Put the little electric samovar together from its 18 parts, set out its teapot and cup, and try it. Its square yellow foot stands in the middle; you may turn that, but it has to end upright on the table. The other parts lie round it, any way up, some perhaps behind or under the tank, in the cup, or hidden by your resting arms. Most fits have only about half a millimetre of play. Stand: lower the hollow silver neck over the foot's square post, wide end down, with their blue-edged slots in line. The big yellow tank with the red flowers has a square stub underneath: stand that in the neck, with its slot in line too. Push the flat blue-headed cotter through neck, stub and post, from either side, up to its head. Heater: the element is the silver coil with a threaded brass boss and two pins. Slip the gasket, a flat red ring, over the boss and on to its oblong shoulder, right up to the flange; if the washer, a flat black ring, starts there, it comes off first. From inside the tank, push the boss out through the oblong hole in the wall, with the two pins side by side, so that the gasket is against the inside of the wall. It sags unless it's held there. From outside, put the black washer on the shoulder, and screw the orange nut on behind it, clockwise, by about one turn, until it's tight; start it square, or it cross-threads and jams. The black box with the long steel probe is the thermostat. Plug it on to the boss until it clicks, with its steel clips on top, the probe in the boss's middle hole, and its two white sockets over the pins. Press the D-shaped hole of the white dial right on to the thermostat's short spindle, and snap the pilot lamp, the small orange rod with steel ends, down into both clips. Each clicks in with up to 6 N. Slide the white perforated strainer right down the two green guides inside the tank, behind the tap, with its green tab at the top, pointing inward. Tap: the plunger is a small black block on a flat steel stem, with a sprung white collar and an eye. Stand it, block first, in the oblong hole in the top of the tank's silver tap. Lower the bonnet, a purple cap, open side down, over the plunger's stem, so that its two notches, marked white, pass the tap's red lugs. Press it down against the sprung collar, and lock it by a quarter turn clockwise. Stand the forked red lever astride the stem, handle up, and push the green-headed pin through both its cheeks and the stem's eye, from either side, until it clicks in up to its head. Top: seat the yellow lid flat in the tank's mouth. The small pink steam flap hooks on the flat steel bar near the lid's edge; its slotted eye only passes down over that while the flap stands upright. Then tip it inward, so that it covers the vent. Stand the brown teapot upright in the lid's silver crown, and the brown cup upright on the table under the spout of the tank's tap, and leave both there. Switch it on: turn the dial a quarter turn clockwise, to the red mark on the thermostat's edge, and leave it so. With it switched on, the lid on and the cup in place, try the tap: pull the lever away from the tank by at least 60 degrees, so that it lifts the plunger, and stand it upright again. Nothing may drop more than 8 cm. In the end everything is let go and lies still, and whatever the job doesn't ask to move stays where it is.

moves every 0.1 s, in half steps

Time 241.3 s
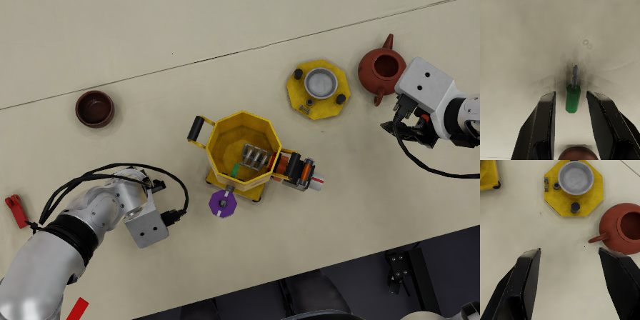C578 R557678307451581532554499584047e588624251 L459708284490596524408501460024e447636241

L495510503
L496506501
hold
L498502500500500500476
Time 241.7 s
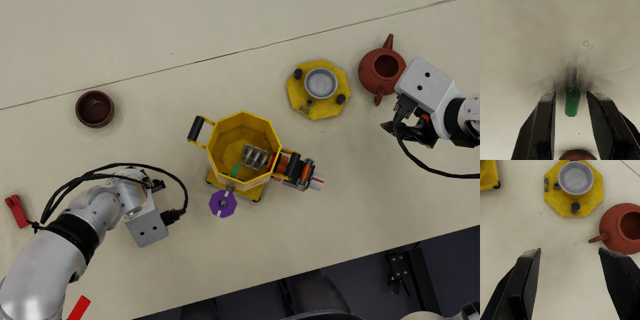C578 R557678307451581532554499584047e588624251 L458708285490596525408501460017e447637241

L498502500500500500476
L498502500500502500490
L500502500500502500491
L500500498500502500491
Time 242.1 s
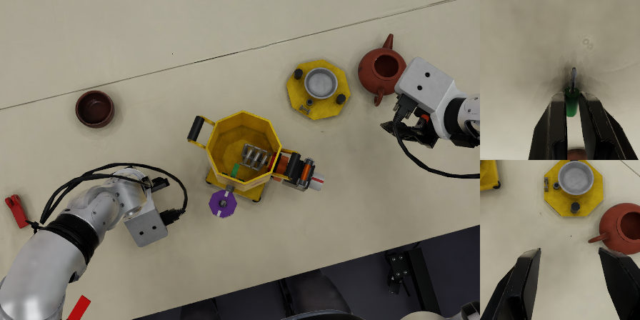C578 R557678307451581532554499584047e588624251 L458708285490596525408501460010e447637241

L498500498500500500491
hold
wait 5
R492494492494496507491 L502492500
R481486483490492516491 L502482500
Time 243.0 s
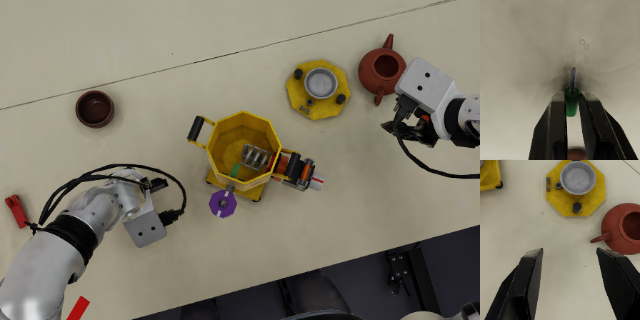C578 R557678306450581530553502585041e588624251 L458708284490596525408501460010e447636240

R462470469480486532490 L508460500500504500491
R444458458475482546494 L514440501500510498491
R436448448469480554491 L540420495503528497491
R431444443468478560493 L562410488503546497491
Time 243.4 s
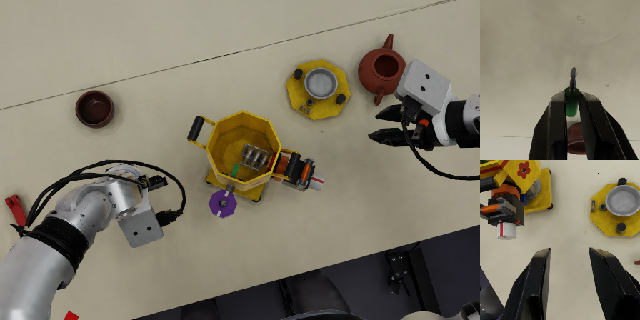C578 R548672298428569511540528588029e587624252 L461697285492596528405501470010e446630238

R429442443465478562491 L586404481505562495491
R429440443465478562494 L596402477505572495491
R429436443465478562495 L598404475505578497491
R431436441465478562500 L600408476507580497491
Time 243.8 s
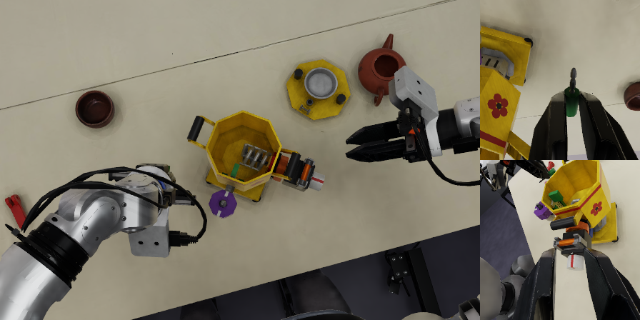C578 R536663288409539488513556582021e587625253 L477679282507594532401504512010e447622236

R433438442467478562500 L598414473507580497491e520474513
R435438444468478560500 L598416473507578495491e524478520
R450448458475484548500 L598416477507578495491
R464458469482488535500e503526505 L595416481509576496491
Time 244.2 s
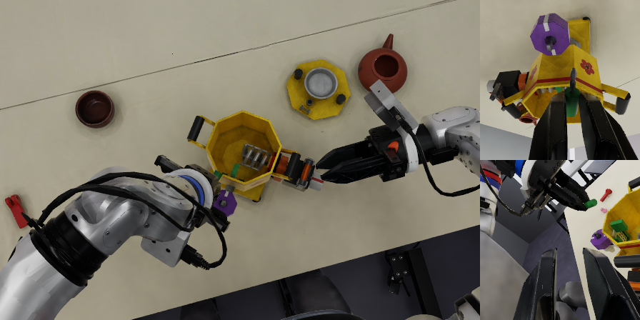C578 R527656280404509474487570570021e586627256 L492667278522593529415504553010e451617239

R479472485491494521500 L590426482509574496491
R487476493499496512500 L584432482509570496491
R492482498503498507500 L564448488507554495491
R496490499 L546462494507538495491
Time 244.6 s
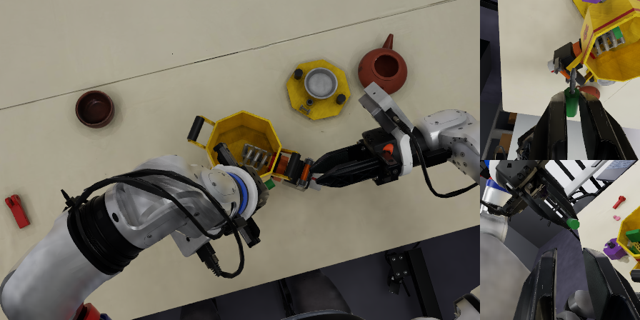C578 R524653278404500471480571568021e586629256 L508656274535592519446503584010e459616246

R498492500 L523478499505520497491
R498494500 L510486502502508498491
R498496500 L502492502
L502496500
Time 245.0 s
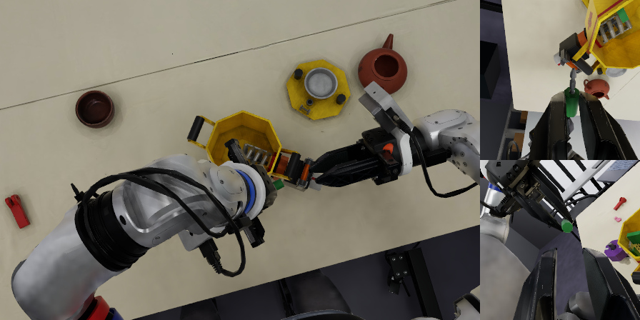C578 R524653278404499471479571567021e586629256 L511654274537591518454502589010e462617248

L504496501
L504496501
L502496500
hold
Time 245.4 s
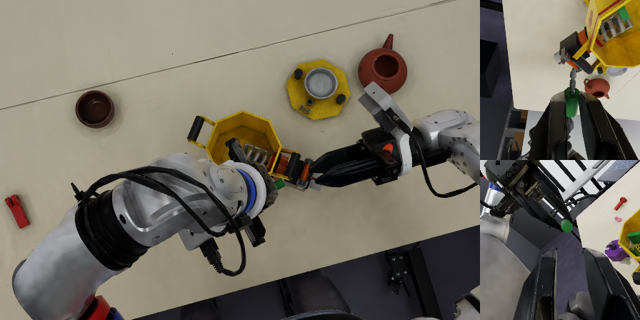C578 R524653278404499471479571567021e586630256 L511653274538591517454502589010e462616248

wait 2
R490498498
R481496496
R469498493
R467496492
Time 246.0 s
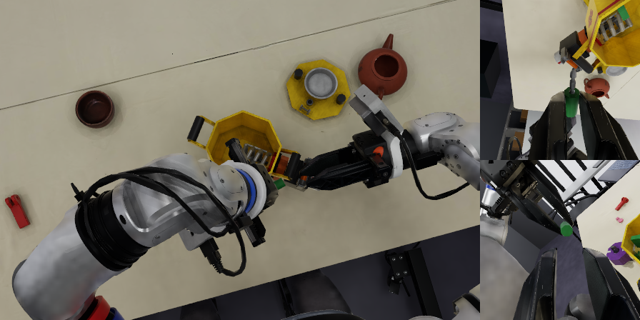C578 R521653277404499471479571567021e586631256 L511653274538591518454502589010e462616248

R469494493500498502500
R480492497
R486494499
R486498499
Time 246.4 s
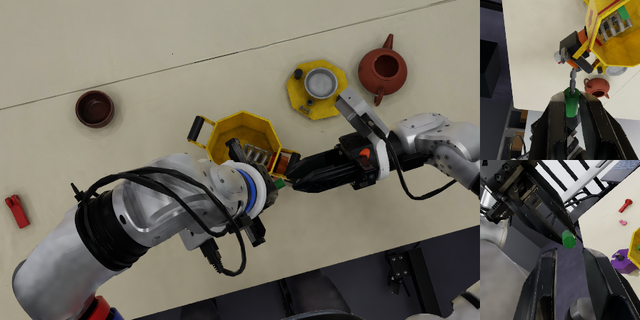C578 R517653276405499469477571567021e586633257 L511653274538591518454502589010e462616248

R484498496
R484496496
R484496496
R484496496
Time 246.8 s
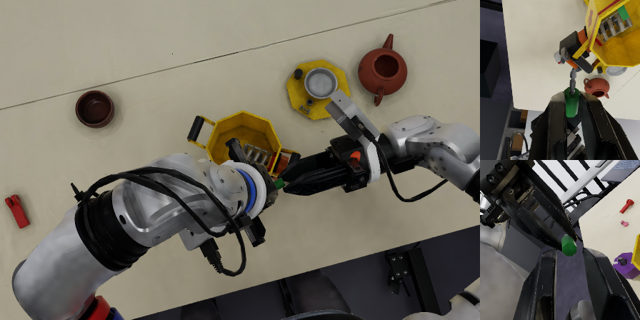C578 R514653275405498469477571567021e585635258 L511653274538591518454502589010e462616248

R490496498
R496498499
hold
R500500500498502500479
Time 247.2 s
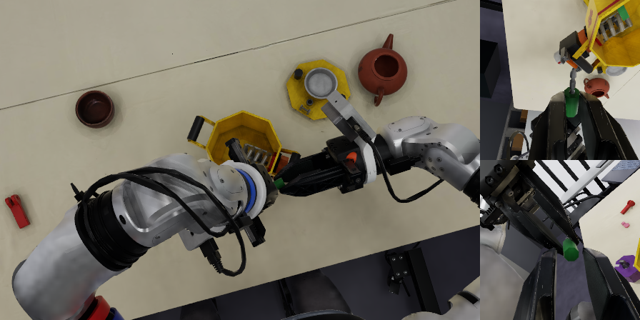C578 R513652275405498469477570567015e585636258 L511653274538591518454502589010e462616248

R500500500498502500479
R500500500498502500490
R500498500498502500490
R500498500498502500490
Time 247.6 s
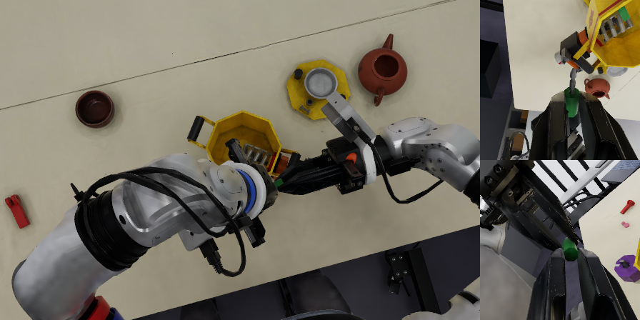C578 R513652274405499470478571567010e586636258 L511653274538591517454502589010e462616248

hold
hold
hold
hold
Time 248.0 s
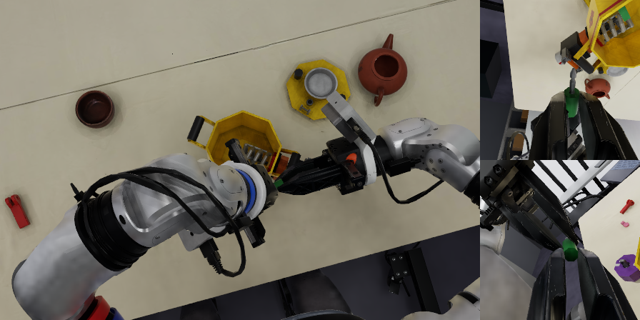C578 R513652274405499470478571567010e586636258 L511653273538591517454502589010e462616248

L502500500502500500514
L502500500500500500510
L500500498500500500507
L499504496
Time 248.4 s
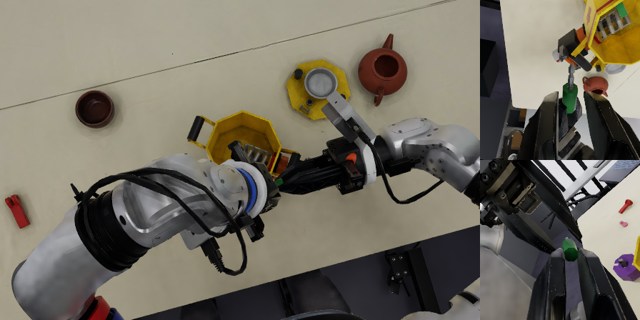C578 R513653275404499471479571567010e586636258 L511653274538591519453501588019e462616248

L498504498
hold
L497492497
L493484496
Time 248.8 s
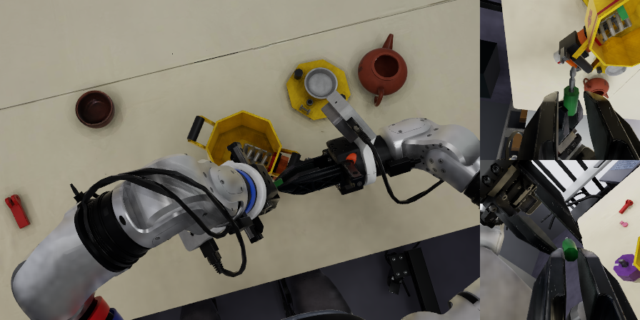C578 R513652275404499470479571567010e586636258 L511653274537591518454502589019e461616247

R509500506500500500490 L485468494499498496500
R520504511503502497490 L477460493499494494500
R543520528513508480490 L464474494494482480500e458488458
R562538543523514464490 L459494493491472469500
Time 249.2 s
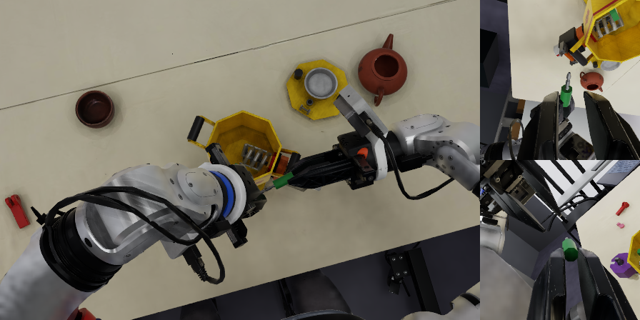C578 R517651277403501474482571568010e587635256 L505647273543588520447507585019e456615242

R580564555534518442490 L455520492483462457500
R591582562541520427490e513488480 L459532489479458448500
R597588567543522422490e510492482 L459534491480454444500
R600584576547524420490 L461530491484454443500
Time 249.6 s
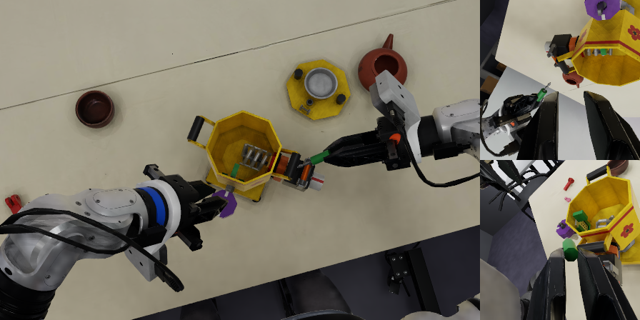C578 R531661287407536489513558580010e589632252 L494654271561575526431535563019e443622228

R603578581549524421490 L461524491487454442500
R609578580547526420490 L460520495489454442500
R609576578546526422490 L460520497489454442500
R612572577544526422490 L457522500489452442500
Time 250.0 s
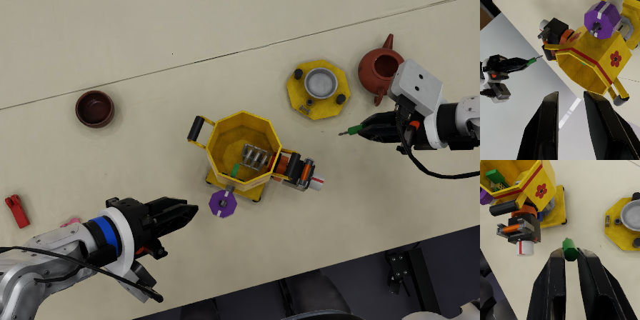C578 R546672299428568515544527586010e590630251 L485660270574554541433565535019e439626212

R592558562536518434490 L453524500487452442500
R575544548529512447490 L451524499485450439500
R552528532519506463490 L449526499485450439500
R534518520512502474490 L445528500483448439500
